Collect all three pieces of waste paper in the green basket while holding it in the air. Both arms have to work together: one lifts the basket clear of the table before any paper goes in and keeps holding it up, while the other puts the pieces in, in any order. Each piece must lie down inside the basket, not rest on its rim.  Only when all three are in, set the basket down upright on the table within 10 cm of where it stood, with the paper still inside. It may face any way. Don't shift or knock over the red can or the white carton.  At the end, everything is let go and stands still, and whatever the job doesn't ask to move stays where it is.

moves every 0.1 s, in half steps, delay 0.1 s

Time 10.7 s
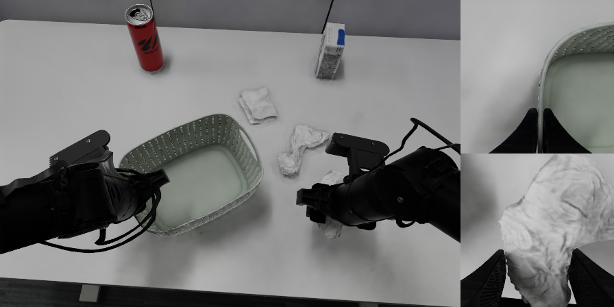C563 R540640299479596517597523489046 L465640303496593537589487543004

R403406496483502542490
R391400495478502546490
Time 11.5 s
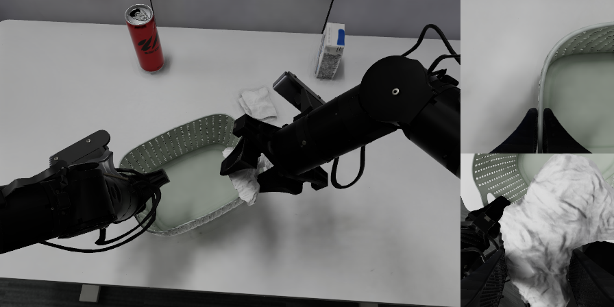C563 R503613304429571493570567474046 L465640303496593537589487543004

R428580570464502503490
R448608556479504470490
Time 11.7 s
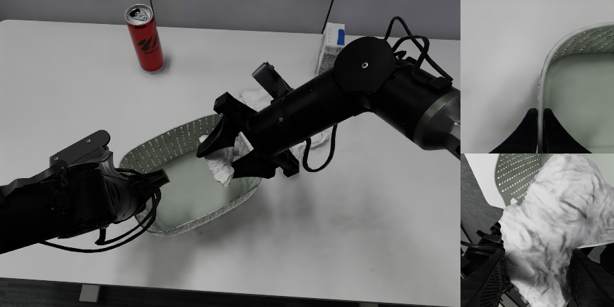C563 R496618311427567487567567467046 L465640303496593537589487543004

R461616539490508447490
R472606520503510434490
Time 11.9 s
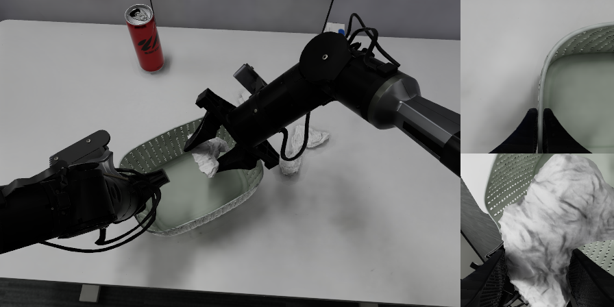C563 R492627314435574483574557465046 L465640303496593537589487543004

R481598516508512431490
R489582513513512439490
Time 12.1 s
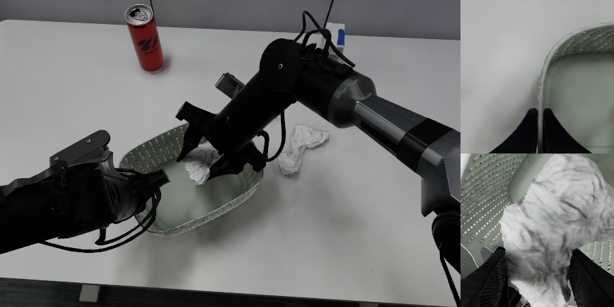C563 R490635314450586486583542464046 L465640303496593537589487543004

R495572512513512445490
R501560508512510455490
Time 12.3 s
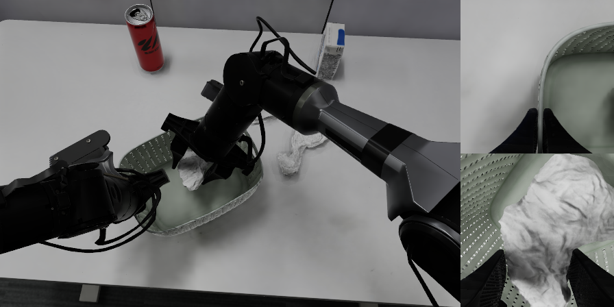C563 R488640315463593491588531464046 L465640303496593537589487543004

R503550508509508463490
R506534503504506476520
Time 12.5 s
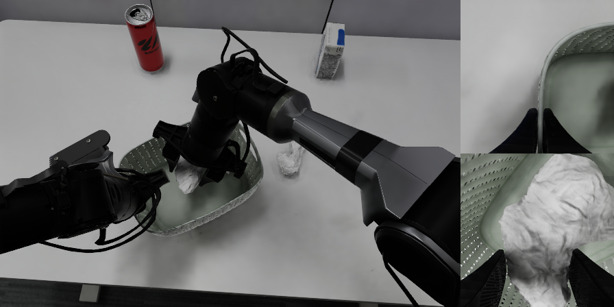C563 R488644315473596495590523463046 L465640303496593537589487543004

R508522503501504486520
R508514503501502492516
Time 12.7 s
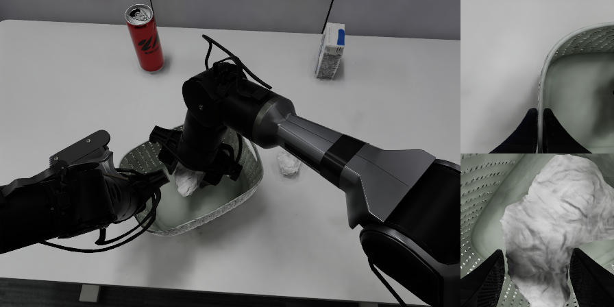C563 R488645315477597496590520462063 L465640303496593537589487543004

R508512503
R506512501
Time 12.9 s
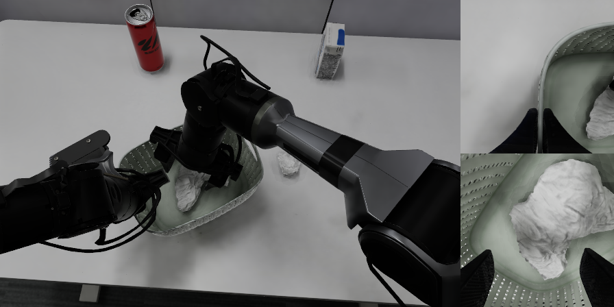C563 R488645316477597496591520463065 L465640303496593537589487543004

R506512501
R504510502
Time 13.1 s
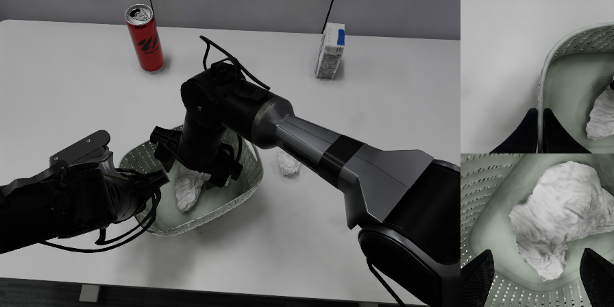C563 R488645316478597496591519463065 L465640303496593537589487543004

R521476506502508502500
R535440513507516507500
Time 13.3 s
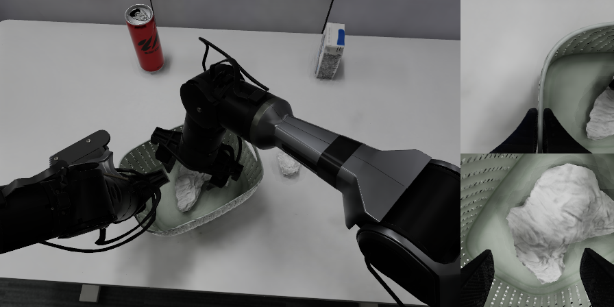C563 R489646316478598496591519462065 L465640303496593537589487543004

R559396515515524511500
R574364520523530514500
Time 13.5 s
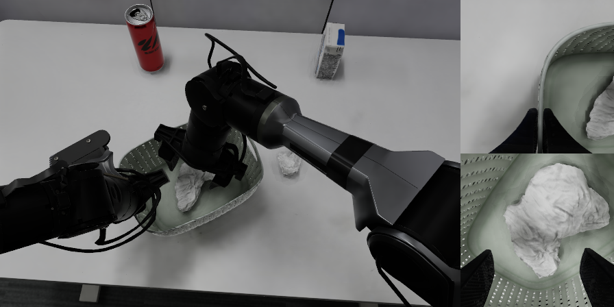C563 R492639316476597500588522458065 L465640303496593537589487543004

R603380532525528508507
R626408544522526500507
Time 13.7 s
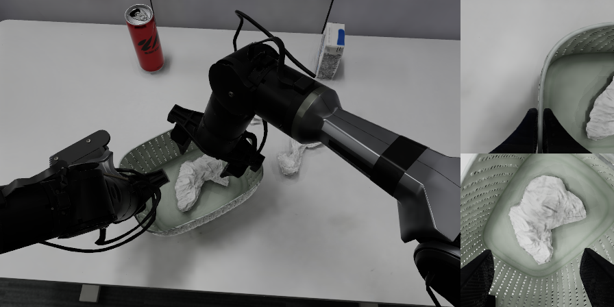C563 R499627318473596509583528452068 L465640303496593537589487543004

R637476561513516489500
R640528571506506479500
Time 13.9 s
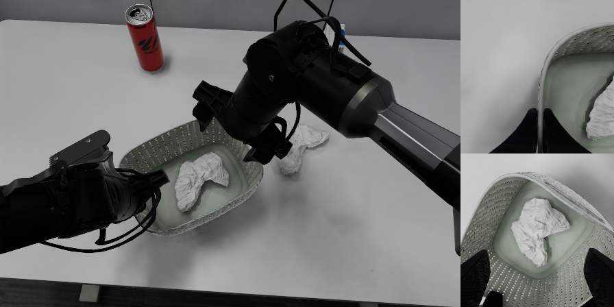C563 R510622323475596516580530448071 L465640303496593537589487543004

R628576568498496474500
R616602565494490470500
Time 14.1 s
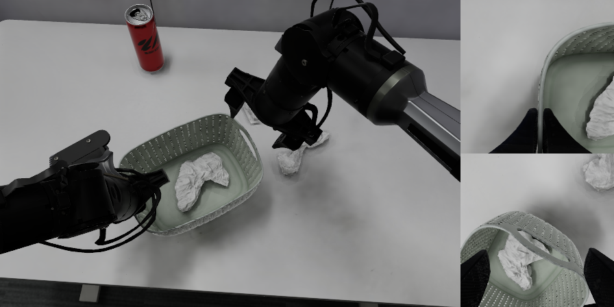C563 R521627329482597516582524448071 L465640303496593537589487543004

R597620558489488469500
R585626551487486467500
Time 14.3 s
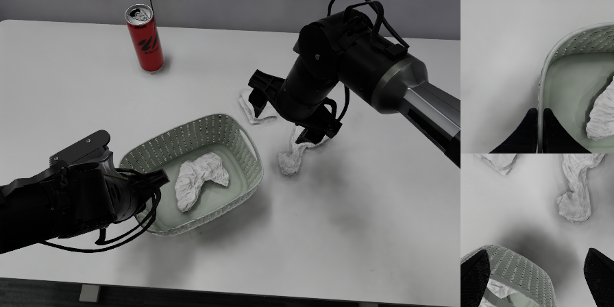C563 R530637334490599512585515449071 L465640303496593537589487543004

R568612541490486471500
R555594536492488477500
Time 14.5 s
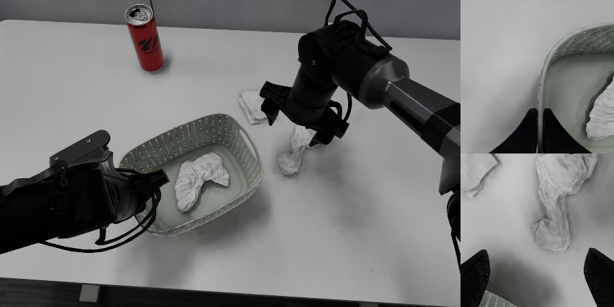C563 R536648336499600506587503451071 L465640303496593537589487543004

R532552527499492486500
R516520519504496496500
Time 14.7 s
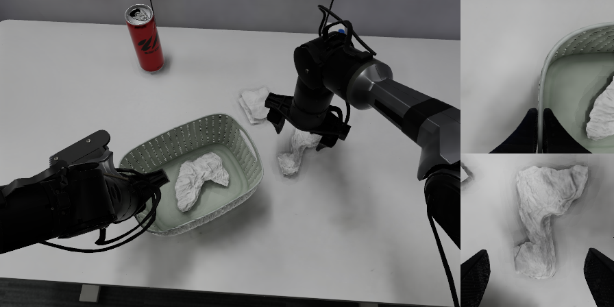C563 R540654338505600503589497454071 L465640303496593537589487543004

R505500514
R503496512
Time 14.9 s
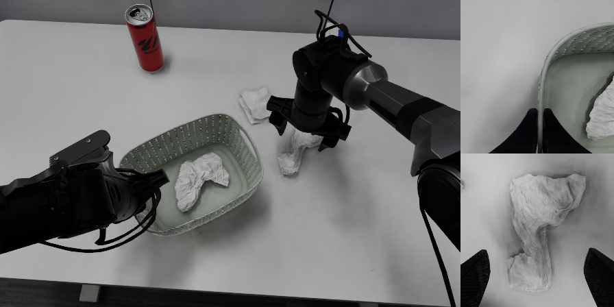C563 R540655339505600504589498454071 L465640303496593537589487543004

R503496508
R503496508
